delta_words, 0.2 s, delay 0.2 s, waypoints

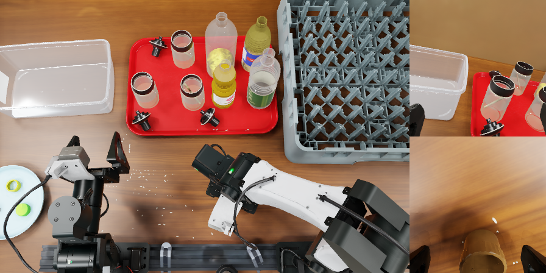R 56 864 130, -1 100 1, -92 -1 38, 73. L -245 702 222, 1 6 100, 97 -23 0, 94. Camera 889, -2 95 31, 100 2 0

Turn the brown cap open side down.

R left 1 away 1 tipaway 0 close 5 L right 0
